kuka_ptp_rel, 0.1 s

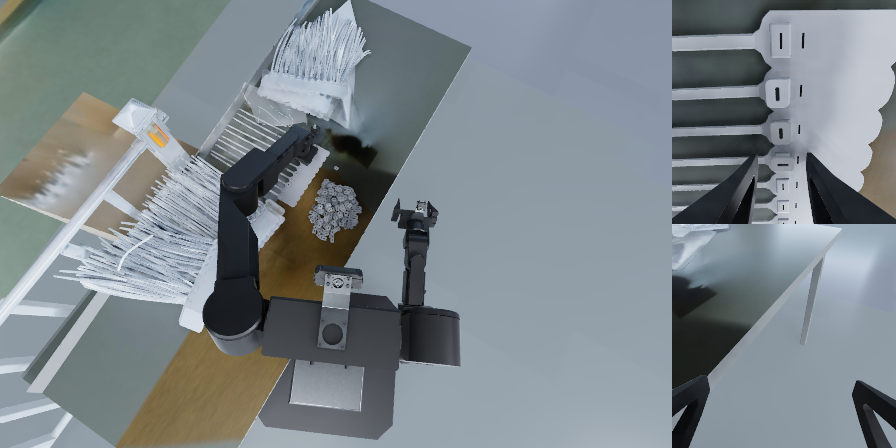R joints 4 6 0 -104 -6 -1 31, 446 -229 73, 93 1 -36, 1 -100 0, 99. L joints 69 -15 -96 37 86 0 -67, 592 174 16, 0 0 -100, -42 -91 0, 34. Camera -5 4 1212, 29 2 -96, 10 -99 1

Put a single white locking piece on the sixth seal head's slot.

L: PTP_REL {A1 0.80, A2 -1.00, A3 0.15, A4 2.84, A5 0.06, A6 1.98, A7 -0.87}
L: GRIP(33.6)
